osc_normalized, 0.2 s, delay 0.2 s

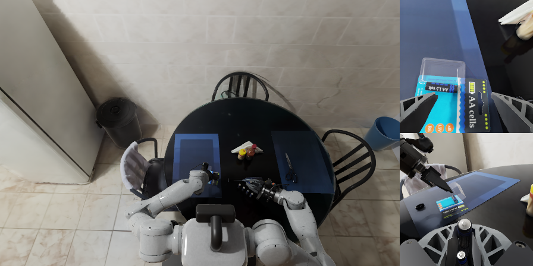R 354 -225 108, 52 79 -31, 80 -59 -15, 13. L 429 -5 66, 53 -28 -80, -18 -96 22, 63. Camera -139 45 1331, 56 1 -83, 2 -100 0

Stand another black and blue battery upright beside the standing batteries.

[-0.048, -0.166, -0.039, -0.109, 0.018, 0.001, 0.79, 0.029, 0.045, -0.057, 0.120, -0.010, 0.005, -0.60]
